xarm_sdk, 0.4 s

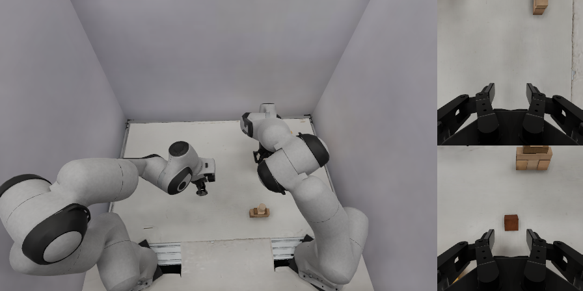R 436 -226 59, -62 -2 -78, -2 100 -1, 49. L 288 89 171, 1 -22 -97, -100 -1 0, 50. Camera -151 49 1168, 55 -2 -84, -3 -100 1
right.set_servo_cartesian([435.8, -225.8, 59.4, -179.4, -38.6, -179.4])
right.set_gripper_position(494)
left.set_servo_cartesian([288.0, 89.4, 171.5, -179.7, -12.9, -89.5])
left.set_gripper_position(497)

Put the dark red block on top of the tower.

right.set_servo_cartesian([408.3, -221.8, 51.2, -180.3, -30.4, -180.0])
left.set_servo_cartesian([288.0, 89.4, 171.5, -179.8, -12.8, -89.5])
left.set_gripper_position(501)
